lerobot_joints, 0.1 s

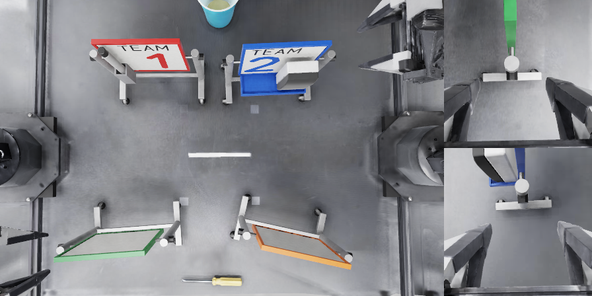R joints -62 -29 38 32 67 -72, 181 -247 220, -2 56 -83, 100 2 -1, 56. L joints -76 -33 44 36 74 -87, -166 296 207, 4 -57 -82, -100 -6 0, 56. Camera -7 -9 722, 4 0 -100, 0 -100 0
{"right_j1.pos": -62.1, "right_j2.pos": -28.7, "right_j3.pos": 38.3, "right_j4.pos": 32.3, "right_j5.pos": 66.7, "right_j6.pos": -72.0, "right_grip.pos": 98, "left_j1.pos": -75.8, "left_j2.pos": -32.7, "left_j3.pos": 44.1, "left_j4.pos": 35.7, "left_j5.pos": 74.4, "left_j6.pos": -87.0, "left_grip.pos": 98}

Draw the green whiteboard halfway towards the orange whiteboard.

{"right_j1.pos": -62.1, "right_j2.pos": -28.7, "right_j3.pos": 38.3, "right_j4.pos": 32.3, "right_j5.pos": 66.7, "right_j6.pos": -72.0, "right_grip.pos": 100, "left_j1.pos": -71.8, "left_j2.pos": -30.7, "left_j3.pos": 47.2, "left_j4.pos": 36.5, "left_j5.pos": 68.2, "left_j6.pos": -87.1, "left_grip.pos": 81}
